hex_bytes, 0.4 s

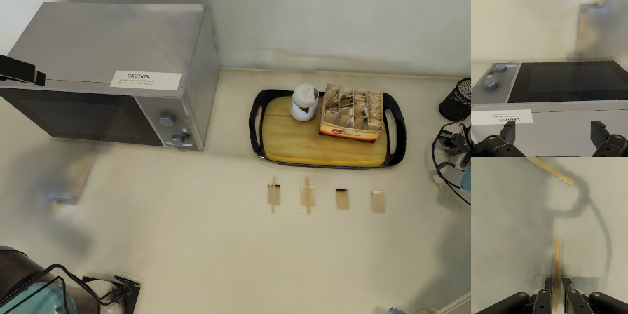R 578 763 393, 21 93 31, -83 0 56, 14. L -409 347 352, 7 87 48, -99 -1 17, 88. Camera 778, -7 89 46, 100 8 0

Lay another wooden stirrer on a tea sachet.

7F77FD7E57FF7F37FEFF2800800800800800800000
